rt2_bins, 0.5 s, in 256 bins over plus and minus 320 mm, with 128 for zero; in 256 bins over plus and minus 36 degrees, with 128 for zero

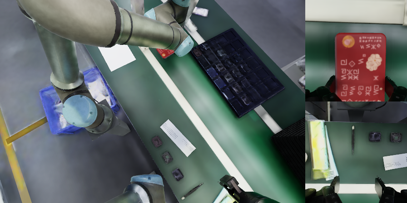R 300 -260 225, 0 0 -100, 0 100 0, 66. L 555 398 26, 0 0 -100, -2 100 0, 83. Camera 175 11 765, 14 22 -96, 84 -54 0

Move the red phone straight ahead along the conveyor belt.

0 128 128 128 128 128 128 62 128 128 122 128 128 128 132
